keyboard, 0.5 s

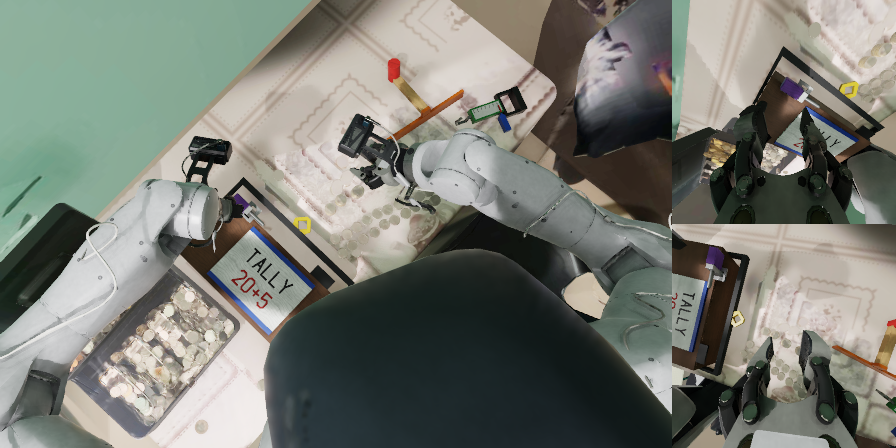R 45 879 260, -63 74 24, 45 10 88, 36. L -215 892 176, 4 98 21, 99 0 -15, 42. Camera 1054, 0 99 16, 100 0 0

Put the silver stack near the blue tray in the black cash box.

R> d9 r12 w17 i5 L> d13 f1 w27 e4 x1
